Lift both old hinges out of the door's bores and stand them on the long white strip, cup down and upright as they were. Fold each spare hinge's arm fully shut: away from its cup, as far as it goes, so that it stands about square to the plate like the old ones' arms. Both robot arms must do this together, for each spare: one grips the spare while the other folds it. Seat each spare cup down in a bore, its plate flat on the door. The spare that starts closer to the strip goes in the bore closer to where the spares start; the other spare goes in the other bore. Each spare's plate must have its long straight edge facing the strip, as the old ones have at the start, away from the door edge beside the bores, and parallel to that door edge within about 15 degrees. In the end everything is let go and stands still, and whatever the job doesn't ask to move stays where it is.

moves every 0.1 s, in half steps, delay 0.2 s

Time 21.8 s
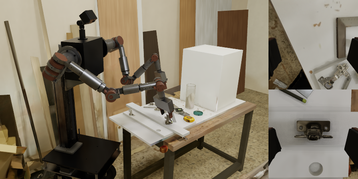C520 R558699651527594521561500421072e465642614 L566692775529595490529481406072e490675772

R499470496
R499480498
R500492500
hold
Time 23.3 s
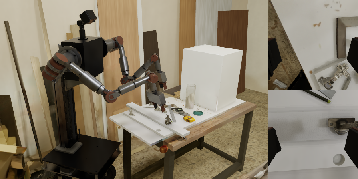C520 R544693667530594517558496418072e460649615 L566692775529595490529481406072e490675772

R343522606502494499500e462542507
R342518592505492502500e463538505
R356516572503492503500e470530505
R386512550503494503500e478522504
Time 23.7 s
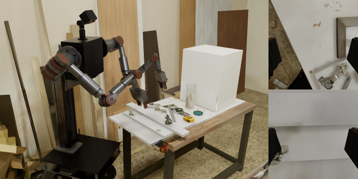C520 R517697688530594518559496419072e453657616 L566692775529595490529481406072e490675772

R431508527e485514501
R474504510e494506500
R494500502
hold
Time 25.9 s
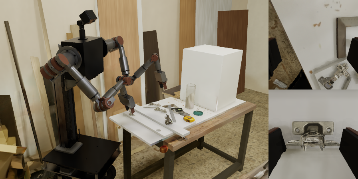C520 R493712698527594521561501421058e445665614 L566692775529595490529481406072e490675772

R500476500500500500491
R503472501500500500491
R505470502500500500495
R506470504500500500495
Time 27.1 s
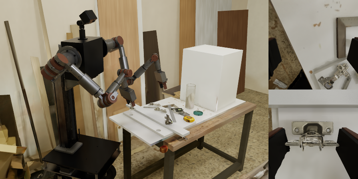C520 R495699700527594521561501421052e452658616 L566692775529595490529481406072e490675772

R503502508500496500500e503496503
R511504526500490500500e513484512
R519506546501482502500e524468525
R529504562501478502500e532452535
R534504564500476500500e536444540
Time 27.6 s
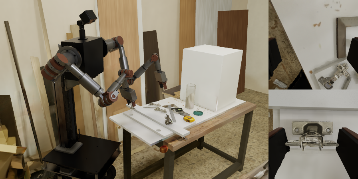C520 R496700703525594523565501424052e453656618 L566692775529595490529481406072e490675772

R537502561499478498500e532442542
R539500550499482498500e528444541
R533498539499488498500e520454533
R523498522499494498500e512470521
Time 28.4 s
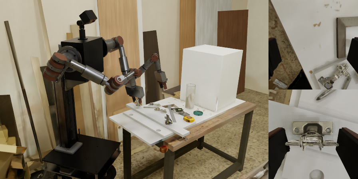C520 R507701720520594527579501439052e462640629 L566692775529595490529481406072e490675772

hold
R500506500
R500514500
R498514501
R500512500
R500506500
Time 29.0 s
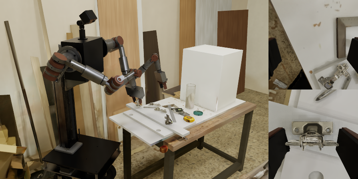C520 R508702720521594528579500439052e462640629 L566692775529595490529481406072e490675772

R500504500
hold
hold
R500500500500500500520
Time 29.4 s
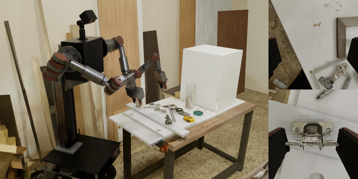C520 R508704720521594528579501439052e461641629 L566692775529595490529481406072e490675772

R500498500500500500520
R500498500500500500507
R500498500
R499486498
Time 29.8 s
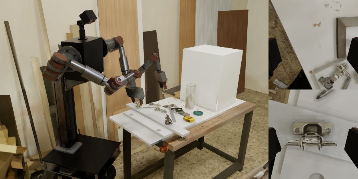C520 R508704720521594528579501439072e461641629 L566692775529595490529481406072e490675772

R499474498
R497472497
R499470496e512478493
R499480498e511482494
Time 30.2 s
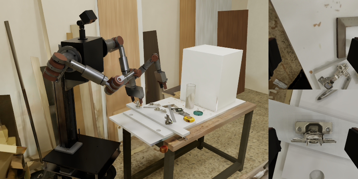C520 R507701720520594527580500440072e462640629 L566692775529595490529481406072e490675772

R501480497
R497476499
R499472498
R499470498
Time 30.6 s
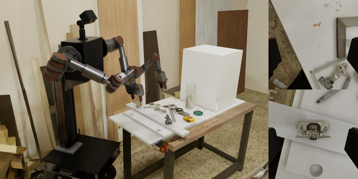C520 R506696720520594527580500440072e464637628 L566692775529595490529481406072e490675772

R499480498
R500492500
hold
hold
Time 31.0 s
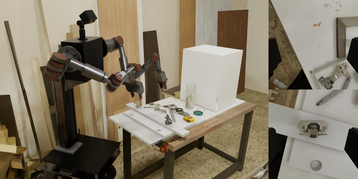C520 R506692719521594528580500440072e465635627 L566692775529595490529481406072e490675772

hold
R503500497501504502500e500500500
R514496484503518509500e501502496
R525490470507534519500e501504491
R536486453510548526500e501506485
R544484439512562534500e501506480
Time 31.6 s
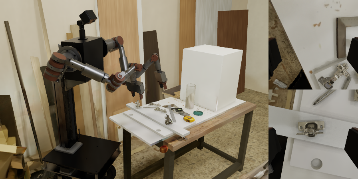C520 R507691718519594527576503435072e465635627 L566692775529595490529481406072e490675772

R545482426515572541500e502508476
R544480416518578549500e502508471
R539480409519582553500e504508469
R534480407519584557500e503508467
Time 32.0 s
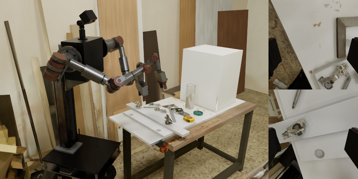C520 R518686703506595531529528408072e466636623 L566692775529595490529481406072e490675772

R527478405518582562500e503506467
R520474408521578563500e504504464
R515470412520572561500e503506463
R510470417519562559500e502504465
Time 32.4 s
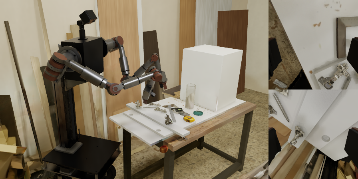C520 R524681683488588546457537418072e466637616 L566692775529595490529481406072e490675772

R508470427520554555500e501502468
R504472435517546547500e500504470
R502476446514536538500e499504475
R501482461510524528500e499502481
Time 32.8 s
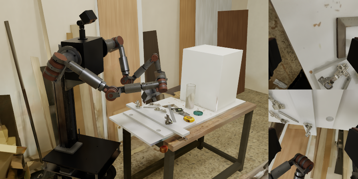C520 R526675667478573565414517452072e467638609 L566692775529595490529481406072e490675772

R501490478508514516500e500498489
R501496491504506505500e501500496
hold
hold
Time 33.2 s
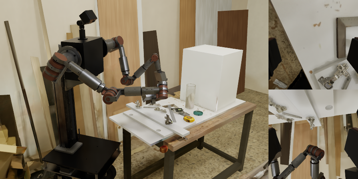C520 R526672660477564573406504467072e467639606 L566692775529595490529481406072e490675772

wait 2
L505498485500506500500e504498501
L519492442500522500500e520494501
L529486387500544500500e537486503
L526486344501562502500e551478505
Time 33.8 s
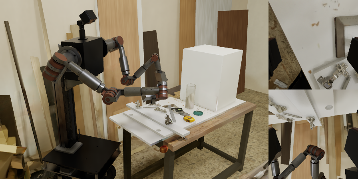C520 R526672660477564574406504467072e467639605 L567692772528595489525481405072e491675772

L508492323506572504500e562472505
L480504327514576510500e568464505
L454522351521576516500e570458504
L438538388526568518500e568456505
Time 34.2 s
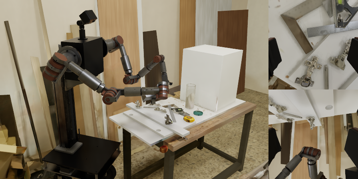C520 R526672660477564574406504467072e467639605 L571690743520596480487482403072e500671773

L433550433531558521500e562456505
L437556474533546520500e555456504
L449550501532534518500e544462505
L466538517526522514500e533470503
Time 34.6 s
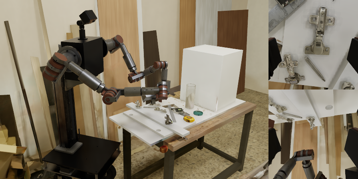C520 R526672660477564574406504467072e467639605 L556699717496600495438494421072e515661774

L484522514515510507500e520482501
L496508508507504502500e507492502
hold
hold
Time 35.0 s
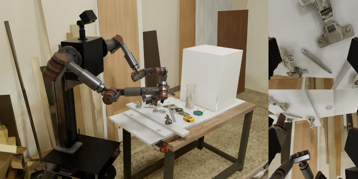C520 R526672660477564574406504467072e467639605 L550706719488599512428499430072e521656774

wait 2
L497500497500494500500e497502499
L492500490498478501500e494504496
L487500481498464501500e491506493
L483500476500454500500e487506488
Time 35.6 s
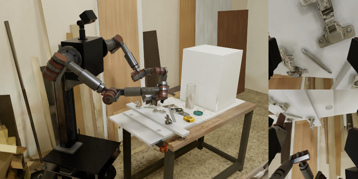C520 R526672660477564574406504467072e467639605 L550706719488599512429500429072e521656774

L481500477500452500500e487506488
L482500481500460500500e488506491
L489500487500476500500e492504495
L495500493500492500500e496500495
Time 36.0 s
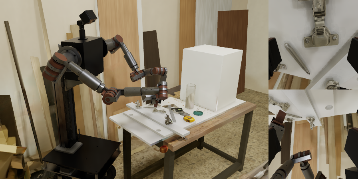C520 R526672660477564574406504467072e467639605 L547706715485598508456500410072e519657772

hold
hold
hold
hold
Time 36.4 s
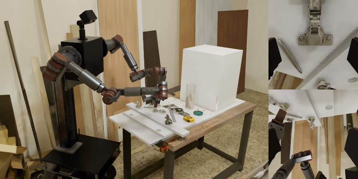C520 R526672660477564574406504467072e467639605 L546706714484599506465500406072e518657772

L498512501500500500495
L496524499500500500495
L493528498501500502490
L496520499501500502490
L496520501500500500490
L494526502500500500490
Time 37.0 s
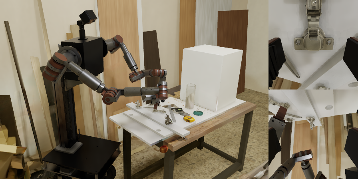C520 R526672660477564574406504467072e467639605 L545710713483598506466500406063e517658772

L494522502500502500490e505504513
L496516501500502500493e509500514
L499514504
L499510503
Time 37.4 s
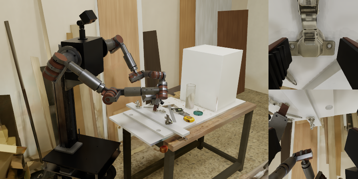C520 R526672660477564574406504467072e467639605 L544714713483598505465499406049e517660773

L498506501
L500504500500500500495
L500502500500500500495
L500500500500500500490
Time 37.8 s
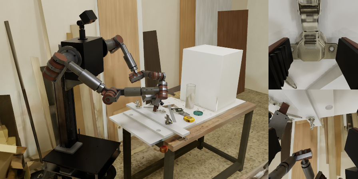C520 R526672660477564574406504467072e467639605 L544716713483598505465499406045e517660774

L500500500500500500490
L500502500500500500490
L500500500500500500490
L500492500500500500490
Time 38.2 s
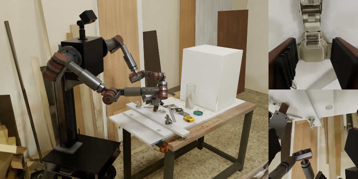C520 R526672660477564574406504467072e467639605 L544716713483598505465499406033e517660774

L500484500500500500490
L500478500500500500495
L500474500500498500495
L500472500500498500495e514488503
